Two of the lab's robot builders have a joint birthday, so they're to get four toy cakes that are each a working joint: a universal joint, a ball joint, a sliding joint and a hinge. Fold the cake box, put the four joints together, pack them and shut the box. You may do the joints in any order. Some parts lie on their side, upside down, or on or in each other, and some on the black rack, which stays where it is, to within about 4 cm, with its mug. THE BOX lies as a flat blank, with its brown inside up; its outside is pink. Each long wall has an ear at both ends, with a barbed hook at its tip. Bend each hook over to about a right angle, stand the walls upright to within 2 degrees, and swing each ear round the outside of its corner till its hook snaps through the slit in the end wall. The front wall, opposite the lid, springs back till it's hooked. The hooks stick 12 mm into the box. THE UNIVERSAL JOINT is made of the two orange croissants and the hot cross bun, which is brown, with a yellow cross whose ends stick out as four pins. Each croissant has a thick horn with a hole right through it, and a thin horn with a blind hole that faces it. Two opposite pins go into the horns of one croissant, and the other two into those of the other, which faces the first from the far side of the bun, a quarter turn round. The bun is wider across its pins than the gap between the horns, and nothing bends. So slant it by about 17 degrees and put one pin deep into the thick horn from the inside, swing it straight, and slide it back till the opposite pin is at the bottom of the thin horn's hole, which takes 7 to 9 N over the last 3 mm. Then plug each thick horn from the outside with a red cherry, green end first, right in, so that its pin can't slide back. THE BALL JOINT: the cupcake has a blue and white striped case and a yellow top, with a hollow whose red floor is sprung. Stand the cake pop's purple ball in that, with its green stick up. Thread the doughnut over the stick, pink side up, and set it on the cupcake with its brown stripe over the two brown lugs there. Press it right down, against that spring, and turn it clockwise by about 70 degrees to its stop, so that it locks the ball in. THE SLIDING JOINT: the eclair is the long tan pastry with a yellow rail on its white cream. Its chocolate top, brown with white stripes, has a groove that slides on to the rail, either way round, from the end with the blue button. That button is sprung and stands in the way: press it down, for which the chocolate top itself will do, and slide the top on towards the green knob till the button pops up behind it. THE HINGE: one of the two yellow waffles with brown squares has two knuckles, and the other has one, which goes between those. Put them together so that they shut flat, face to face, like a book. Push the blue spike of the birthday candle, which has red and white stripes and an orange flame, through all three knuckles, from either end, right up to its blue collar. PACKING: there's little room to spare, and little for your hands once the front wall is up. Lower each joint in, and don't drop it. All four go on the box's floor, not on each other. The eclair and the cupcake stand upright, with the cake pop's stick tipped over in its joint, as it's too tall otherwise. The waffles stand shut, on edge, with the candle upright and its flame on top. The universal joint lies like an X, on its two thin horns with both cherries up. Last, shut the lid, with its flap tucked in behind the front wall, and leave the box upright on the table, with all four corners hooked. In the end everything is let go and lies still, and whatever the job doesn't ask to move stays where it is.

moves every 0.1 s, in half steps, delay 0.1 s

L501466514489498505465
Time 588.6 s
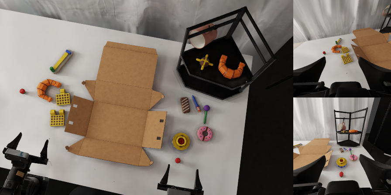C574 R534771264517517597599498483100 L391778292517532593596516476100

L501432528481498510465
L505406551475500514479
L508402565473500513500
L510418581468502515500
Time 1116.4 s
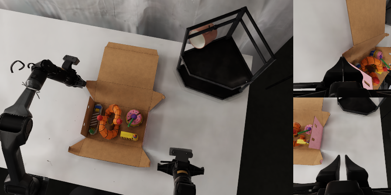C574 R532778272505587550600499491015 L431804355551586502579454459003

L504494498504486520499
L504496500506486523499
L504496500506484525499
L504496500505484527499
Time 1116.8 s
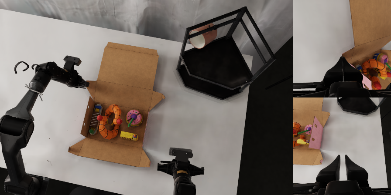C574 R532778272505587550600499491015 L431804355540592508587465464003

L504496500505482527499
L504496500505482527499
L502494500505484527499
L502494500505484527499
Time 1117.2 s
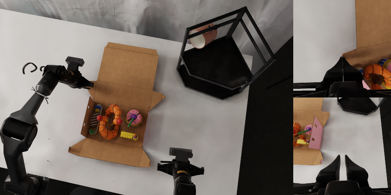C574 R532778272505587550600499491015 L431804355524596513594480472003

L504494500505484527499
L502492500505484527499
L502492500505484527499
L502494502505484527499
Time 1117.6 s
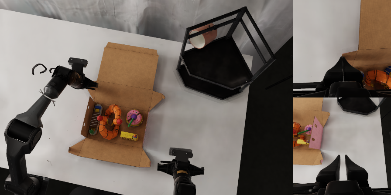C574 R532778272505587550600499491015 L432803354509598517598495480003

L502496504505482529499
L502496504505482529499
L500490498516486518499
L497484490528492505499
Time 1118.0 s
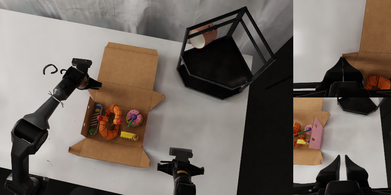C574 R532778272505587550600499491015 L432803354493598521599509489003

L495480485538496498499
L497478486543498494499
L501478486543500492499
L501480486543500492499
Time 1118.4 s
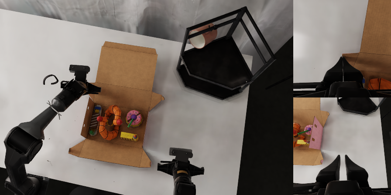C574 R532778272505587550600499491015 L431801350495591541599509493003

L499482486541500492499
L499484488537500494499
L501486490531500495499
L499488492529500495499
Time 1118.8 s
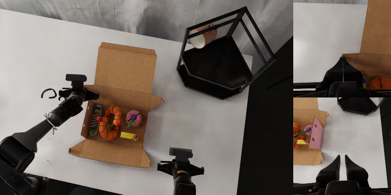C574 R532778272505587550600499491015 L430799347498581558600507495003

L499488492526500497499
L499488490526500497499
L499488494522498496499
L498490498514500497499
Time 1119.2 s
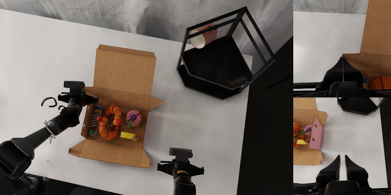C574 R532778272505587550600499491015 L430798345499573568600505496003

L500492502508500499499
L502492504
L502492504
L502492504
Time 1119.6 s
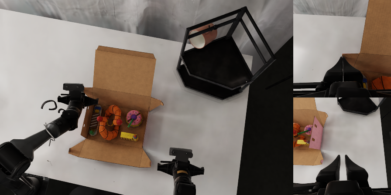C574 R532778272505587550600499491015 L430798345500572570600505495003

L502492504
L504492504
L502492504
L502494504
L502492504
L502492502
L502492504
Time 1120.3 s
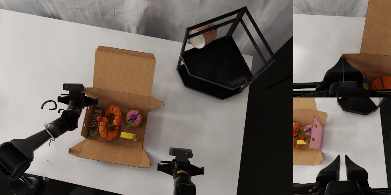C574 R532778272505587550600499491015 L430798345500572570600505495003

L502494504
R495490528496496502514 L502494502502500500515
R489480555489488505514 L502492502502500498515
R485470573487484505507 L502492504502500500510
R482480579485480507500 L501478488
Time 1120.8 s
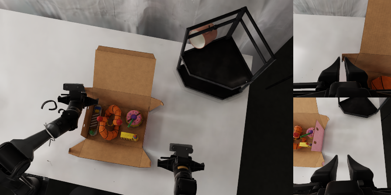C574 R531775279502587549600501494029 L430798345500572570600504495016

R480488580485480509500 L501464474
R481492576485478509500 L498456464
R480496578485478509500 L467452471502494504500
R480504580485478509500 L440450478501490506500
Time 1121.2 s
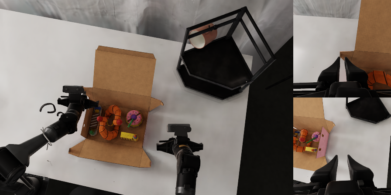C574 R528773293493591542600506505029 L431792340502571570600503494016

R482508579485478509500 L425450485501488506500
R481514576487478509500 L413458488497486508500
R481518572489478509500 L405470485495484510500
R479522572489478509500 L401478482491484511500
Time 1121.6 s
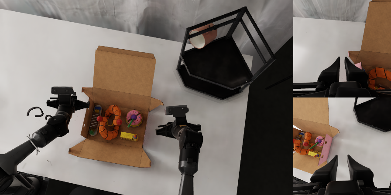C574 R526775307485592535598511515029 L420784338497571570600505499016

R483518551491482507500 L425486487493486509500
R483522549491482507500 L427488483491488507500
R481528552491480509500 L422488476489488507500
R480534564491478509500 L411488469487486507500
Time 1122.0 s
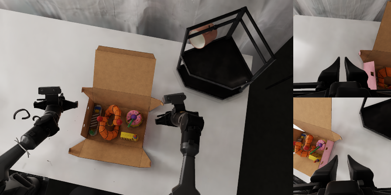C574 R524779317478593530596516523029 L408782335491574567600508505016

R481528546493482507500 L428492475489488507500
R481534534493486507500 L433494467487490505500
R477542530495486506500 L430496459486490503500
R475550534495486506500 L420494452484490502500
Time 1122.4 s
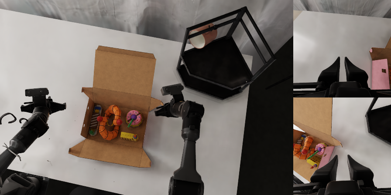C574 R522785324472593526594520529029 L396780330486577562599511510016

R477540526495488506500 L439498462488492503500
R482522518498492504500 L444500454486494501500
R489506509 L443500444486494497500
R491498505 L438500434482494496500
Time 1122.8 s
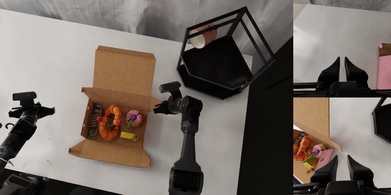C574 R521790327470593523592523531029 L386779323483581556599511513016

R492498503 L458502452486496497500
R492498503 L469502451488500495500
R492500501 L475500451491502493500
R492500501 L477500448491502491500
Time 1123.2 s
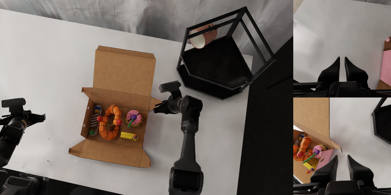C574 R521790327470592523592523531029 L380779315485585551599509514016

R490500501 L480502454491502493500
R490500501 L490500461495504491500
R492500501 L495500467497504492500
R492500501 L499498472499504492500
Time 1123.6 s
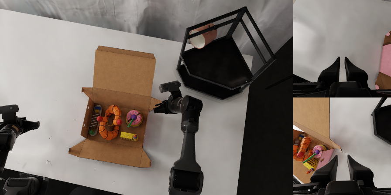C574 R521790327470592523592523531029 L377779308490586549599505512016

R490500501 L500498476499504494500
R492500501 L500498478499504494500
R492500501 L500498478499504494500
R492500501 L500498478499504494500
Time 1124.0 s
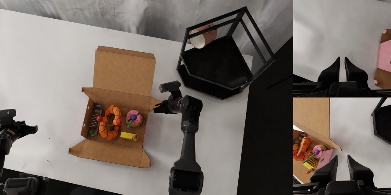C574 R521790327470592523592523531029 L377778305494586550599501510016

R490500501 L502500484
R490500501 L503500490
R492502499 L503500494
R494502499 L500500496
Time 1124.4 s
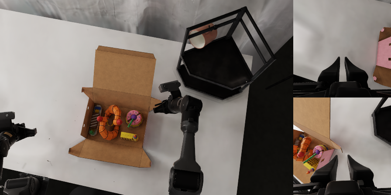C574 R520790328469592523592523532029 L377778303496586550600500508016

R494502499
R494502499
R494502499
R494502499
R494502499
R496500498
R496500498
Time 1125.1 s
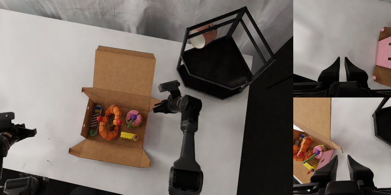C574 R520790328469592523592523532029 L377779303496587549600499509016

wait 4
R496512502
R491520505
R491526507498498500500
R493520505
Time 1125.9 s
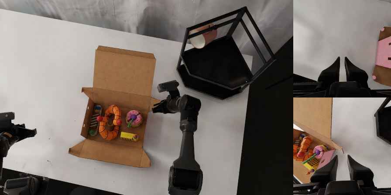C574 R518792328469592521591523533029 L377779303496587549600499509016

R495518506
R497516508502500500500
R497516510
R497520508502498500500
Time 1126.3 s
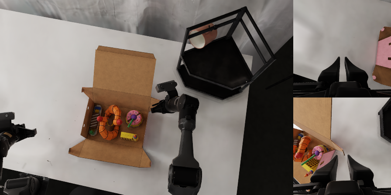C574 R517794329468592521591524534029 L377779303496587549600499509016

R495522508
R497516506
R500512504
R502508502
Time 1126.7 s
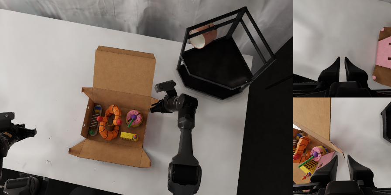C574 R517796329468592521591524535029 L377779303496587549600499509016

R502506500
R502506500
R502506500
R502506502
R502506500
R502504500
R500504500
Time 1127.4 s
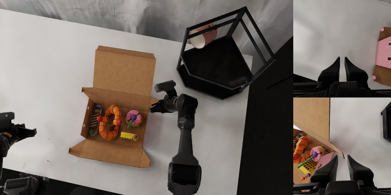C574 R517797329468592521591524535029 L377778303496587549600499509016

hold
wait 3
R502502500498500500471
R502502500498500500471
R502500500500500500485
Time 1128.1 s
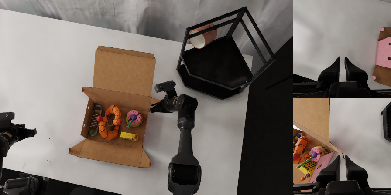C574 R517797330468592521591524535002 L377778303496587549600499509016

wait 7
R498500500
R498500500
R496498498498502498498
R496498498498506498498
R496498498499514494498
R494498497499522490498
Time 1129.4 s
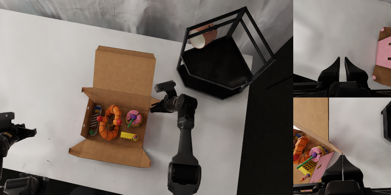C574 R517797330469593521592523533002 L377778303496587549600499509016

R494498497497528488498
R496498498497528488498
R496498498497528488498
R496498498499528488498
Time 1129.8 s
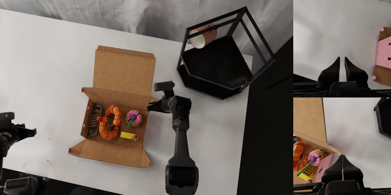C574 R516797329479595523597517519002 L377778303496587549600499509016

R496498498499528488498
R496498498499528488498
R496498500497528488498
R496498500497530488498
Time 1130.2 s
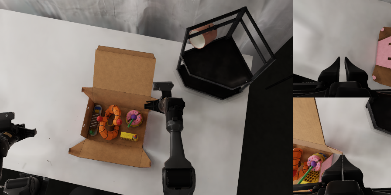C574 R516797329489596525599510504002 L377778303496587549600499509016

R496498500499530488498
R496498498499530488498
R496498500497530488498
R496498500497530488498
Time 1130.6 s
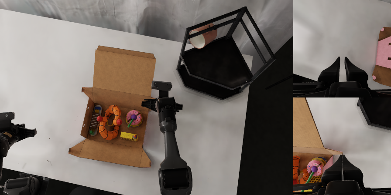C574 R515797329500597525599503489003 L377778303496587549600499509016

R496498500497530488498
R498498500497530488498
R497498492511522489498
R496496482527512491498
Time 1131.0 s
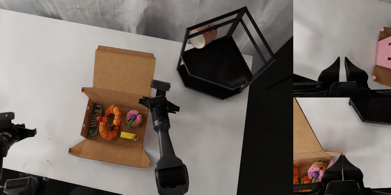C574 R515797329510597524597496475003 L377778303496587549600499509016

R494498475539506494498
R494498475543502494498
R494500477541502494498
R494502481535502495498
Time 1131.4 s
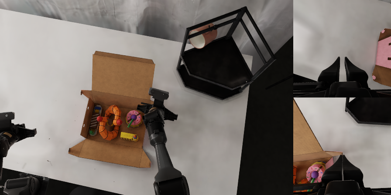C574 R514796324515589543596497473003 L377778303496587549600499509016

R496502483530502497498
R497502486526500497498
R497502488524500496498
R497502488524500496498
